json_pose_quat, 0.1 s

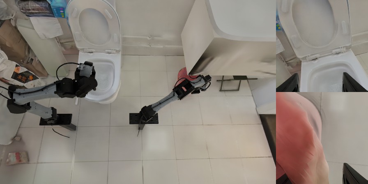R 289 -774 215, 9 -4 -99, -99 -7 -9, 51. L 218 26 726, 97 -5 -26, -11 -97 -23, 52. Camera -256 -205 1505, 38 -6 -92, -2 -100 5
{"right": {"position": [0.289, -0.774, 0.215], "rotation": [0.019, -0.731, 0.680, -0.047], "gripper": 0.051}, "left": {"position": [0.218, 0.026, 0.726], "rotation": [0.058, -0.784, 0.118, -0.607], "gripper": 0.052}}

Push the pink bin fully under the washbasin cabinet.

{"right": {"position": [0.286, -0.773, 0.260], "rotation": [0.017, -0.731, 0.680, -0.047], "gripper": 0.052}, "left": {"rotation": [0.059, -0.783, 0.118, -0.607]}}
